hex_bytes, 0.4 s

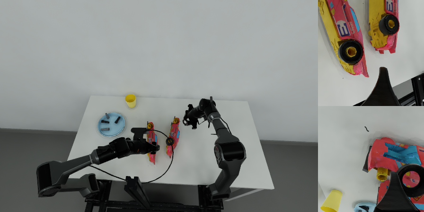R 158 868 496, -32 94 11, 9 14 -99, 37. L -37 795 308, 51 80 31, 86 -45 -24, 56. Camera 1023, -1 82 57, 100 1 0

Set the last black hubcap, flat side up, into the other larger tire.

60A8BE73585464E837BF87FC8046DB6ED7C67346F8
